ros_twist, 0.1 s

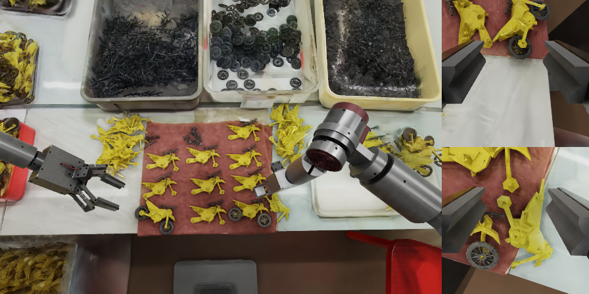R 403 -174 34, 0 10 -100, 29 -95 -9, 52. L 385 241 95, -27 -58 -77, -95 4 30, 51. Camera 282 -30 820, 31 -1 -95, -2 -100 0

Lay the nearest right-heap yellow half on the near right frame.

right_twist: {linear: {x: -0.001, y: 0.000, z: -0.008}, angular: {x: 0.02, y: 0.02, z: -0.02}}
right_gripper: {position: 0.053}
left_twist: {linear: {x: 0.000, y: 0.000, z: 0.000}, angular: {x: 0.00, y: 0.00, z: 0.00}}
left_gripper: {position: 0.052}
